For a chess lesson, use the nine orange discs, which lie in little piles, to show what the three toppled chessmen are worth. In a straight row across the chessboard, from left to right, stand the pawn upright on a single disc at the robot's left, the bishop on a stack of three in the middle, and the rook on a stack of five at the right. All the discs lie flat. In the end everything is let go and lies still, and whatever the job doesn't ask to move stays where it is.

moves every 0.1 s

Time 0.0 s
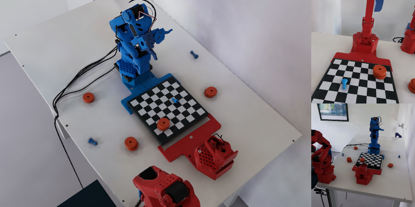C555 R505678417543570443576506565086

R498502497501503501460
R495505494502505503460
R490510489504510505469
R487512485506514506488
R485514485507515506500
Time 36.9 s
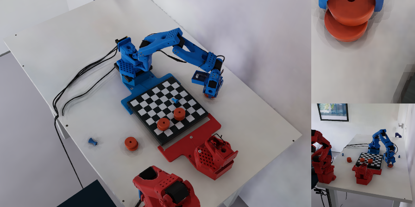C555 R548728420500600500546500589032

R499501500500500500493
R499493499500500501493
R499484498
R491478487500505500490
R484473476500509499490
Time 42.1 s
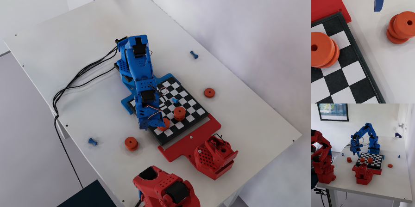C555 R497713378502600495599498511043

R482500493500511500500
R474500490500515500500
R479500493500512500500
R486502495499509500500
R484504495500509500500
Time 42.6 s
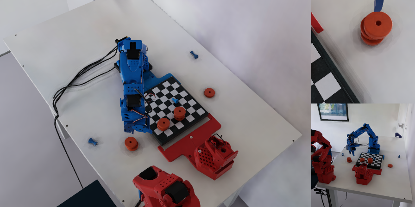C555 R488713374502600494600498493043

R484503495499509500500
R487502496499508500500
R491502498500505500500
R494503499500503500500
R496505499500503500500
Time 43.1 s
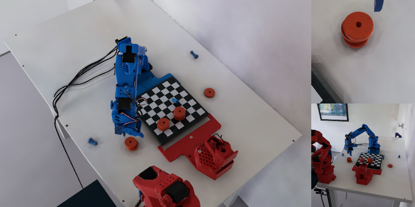C555 R482715373502600495599498483043

R496506499
R497506499500503500500
R497506498499503500500
R497504498
R498501499
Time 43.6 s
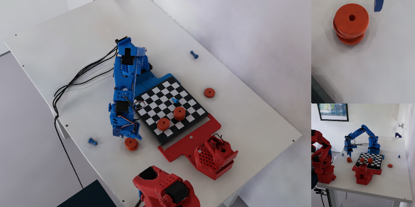C555 R481718373502600496598498481043

hold
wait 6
R500506498
R500510497
R500511498500501500500
R500506499
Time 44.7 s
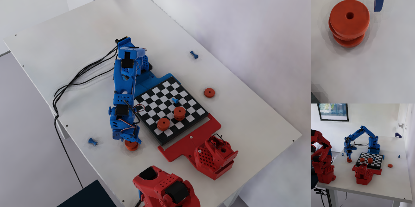C555 R481721372501600494598497479043

R500505500
R500507501
R500509501
R500508501
R501507501
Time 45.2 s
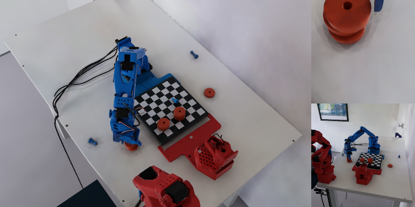C555 R481724372501600494598497479043

R500503500
R500501500
hold
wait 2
R500501501501500500493
R500500501501500500493
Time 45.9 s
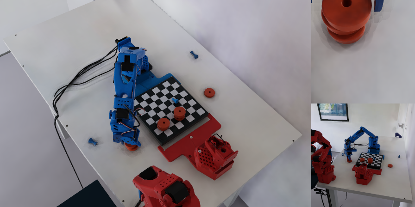C555 R481725372501600494598497479040

R500500501501500500487
R500500500500500500487
R501500500500500500487
R500500501500500500487
R500500500500500500493
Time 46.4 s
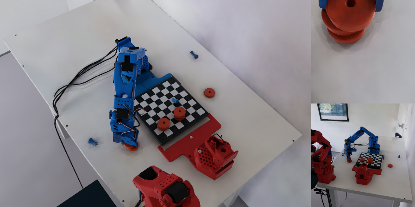C555 R481725372501600494598497479032

R500500500500500500493
R502491500500499500493
R504483501
R520478506500492500490
R534476511499486500490
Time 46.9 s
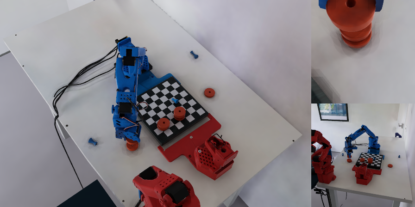C555 R483719372501600492598497482032

R537483515500484500490
R531489516500487500490
R528492514500488500490
R523494513500489500490
R518496512500491500490
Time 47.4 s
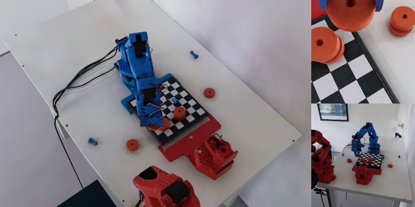C555 R500713381502600495600498508032

R514496511500493500490
R512496508499494500490
R510498506499495500490
R508498504499496500490
R506500503
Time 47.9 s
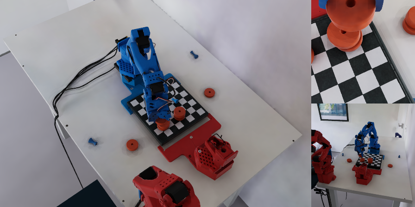C555 R504712384503600495599498516032

R506503504499497500490
R506504504500496500490
R506503504499496500490
R505503503499497500490
R503502503
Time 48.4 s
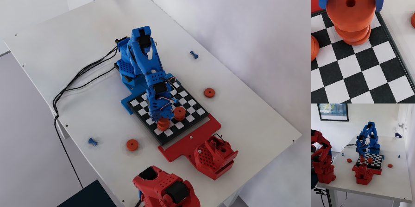C555 R506714386503600495598498520032

R502500501
hold
R502499500
R502499500
R502499500
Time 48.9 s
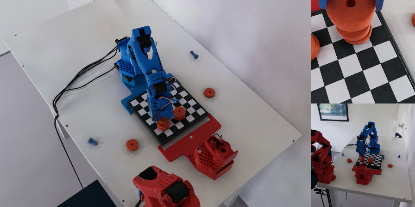C555 R506714386503600495598498520032

hold
hold
R500504499
R500507499
R499508500
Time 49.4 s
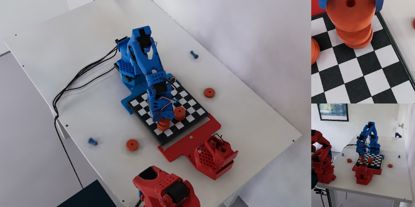C555 R507714385504600493598498521032

R499507501
R499507501
R499508500
R499508500
R499505500
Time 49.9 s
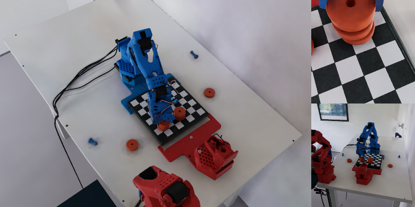C555 R507717385504600493598498521032

R499503501
hold
R498502501
hold
hold
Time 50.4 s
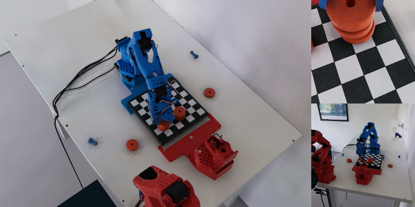C555 R507718385504600493598498521032

hold
hold
hold
R500500500500500500514
R499500500500500500513
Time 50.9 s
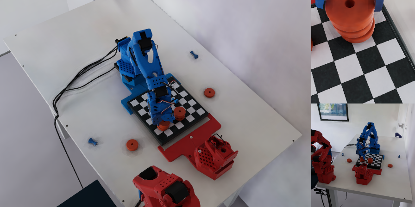C555 R507718386503600493598498521038

R499500499500500500509
R499500500
R499492500
R499485500
R488485490499507500500
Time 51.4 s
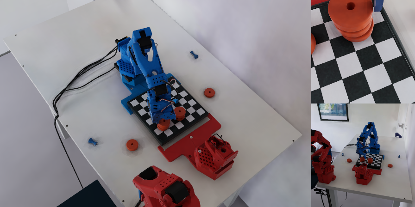C555 R506716385503600494598498519043

R477488480500513500500
R484493485499509500500
R483500489500508500500
R474502484501512500500
R473502484500512500500
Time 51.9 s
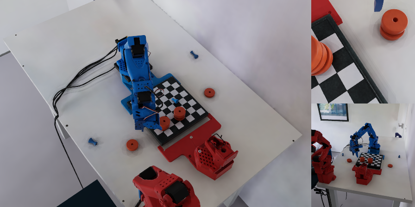C555 R495714376502600493600497499043

R477503488500510500500
R478505491501509500500
R481504493500507500500
R485502494500506500500
R488502495500505500500
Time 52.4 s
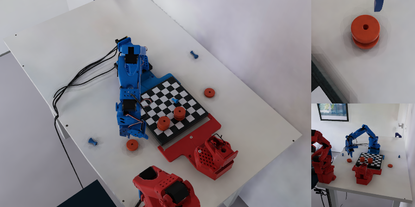C555 R485716372502600493599497485043

R492501497500503500500
R495502498
R496505499501502500500
R495506499
R496505498
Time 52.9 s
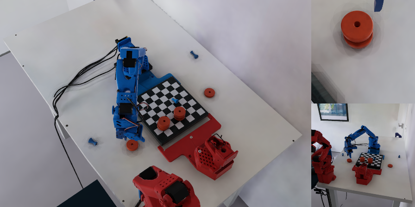C555 R483719372502600495598497482043

R495504498499502500500
R496504499
R497502499
hold
hold
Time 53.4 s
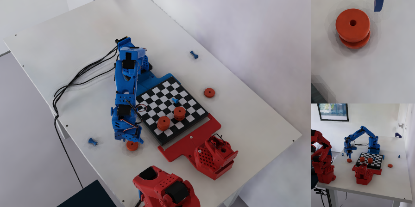C555 R482720371502600494598497481043

hold
R498506501
R498511502
R499511503
R500506502
R500505502
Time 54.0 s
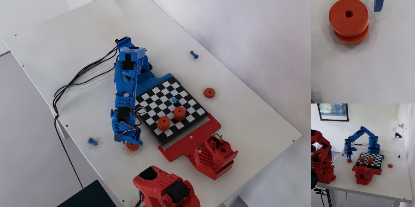C555 R482724372501600493598497481043

R499507501
R499508501
R500507501500501500500
R500506500
R500504501
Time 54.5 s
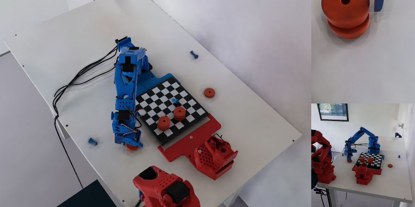C555 R482727372501600493598497481043

hold
hold
hold
R499500500500501500493
R499500500500501500493
R500500500500500500487
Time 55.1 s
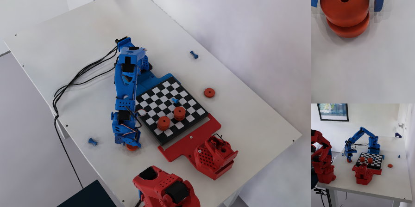C555 R481727372501600493598497481036

R500500500500500500487
R500500500500500500487
R500500500500500500487
R500500500500500500493
R500500500500500500493
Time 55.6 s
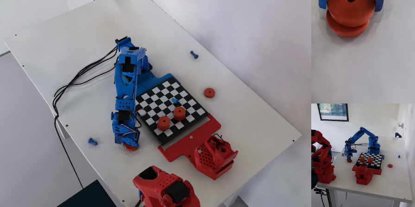C555 R481727372501600493598497481032

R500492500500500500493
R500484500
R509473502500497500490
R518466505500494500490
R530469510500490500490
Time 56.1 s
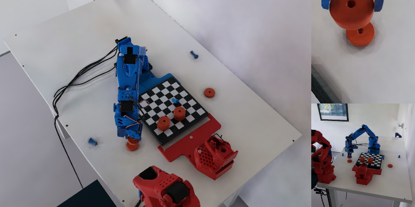C555 R486716373502600492599497486027

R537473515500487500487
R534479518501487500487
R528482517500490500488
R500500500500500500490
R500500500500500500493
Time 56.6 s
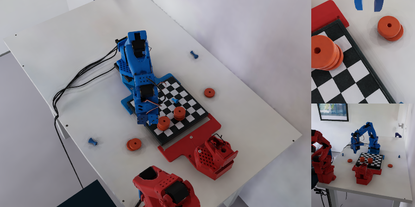C555 R497709379502600494600498499005

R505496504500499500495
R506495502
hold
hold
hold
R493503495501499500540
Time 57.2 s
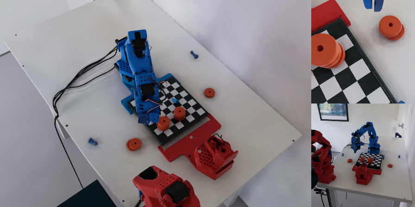C555 R498708379503600493600497502005

R485508490503498501540
R479512487503498501534
R480512489502498500515
R482510492502498500505
R487508493502498500500
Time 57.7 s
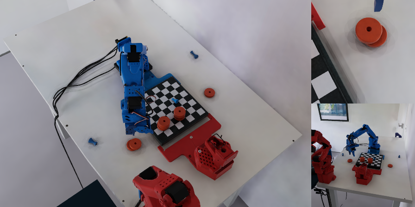C555 R489714374502600497600498504044

R489506494502499500500
R493503497
R497505498
R497507498
R496507499
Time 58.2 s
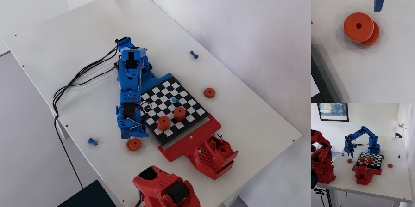C555 R486717373502600500600498505044

R497506499500498500500
R498507498
R497507498
R497504498
R498501499
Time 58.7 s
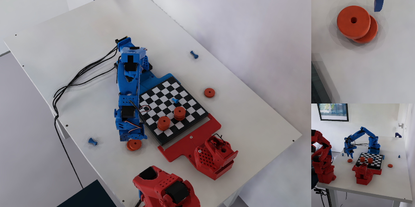C555 R485720373502600501600498506044

hold
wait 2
R499506499
R498511499
R498512500
R498507500
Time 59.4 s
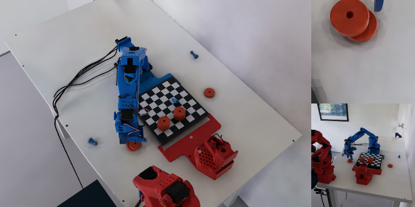C555 R484723372502600500600498506044

R500506501
R500507500
R500508501
R500508501
R500507500
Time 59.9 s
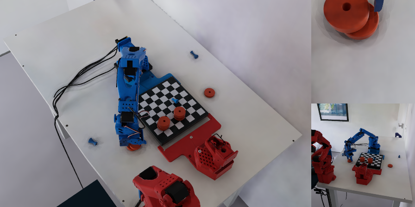C555 R484726372502600499600498506044

R500505500
hold
hold
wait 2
R500500500500500500493
R500500500500501500493
